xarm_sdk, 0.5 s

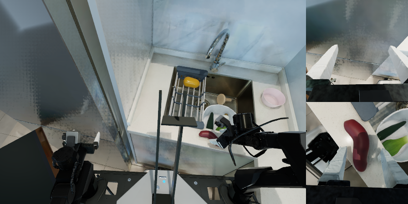R 199 -256 49, 37 32 -87, 68 -73 2, 65. L 142 336 148, 93 4 -36, 2 -100 -5, 101. Camera -125 50 866, 52 1 -85, 4 -100 1
right.set_servo_cartesian([199.1, -256.2, 49.2, 178.8, -29.4, 43.8])
right.set_gripper_position(548)
left.set_servo_cartesian([142.4, 335.7, 147.9, -171.6, -68.9, -6.8])
left.set_gripper_position(850)

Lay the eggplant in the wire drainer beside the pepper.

right.set_servo_cartesian([202.5, -247.1, 21.8, 180.3, -28.3, 43.8])
right.set_gripper_position(541)
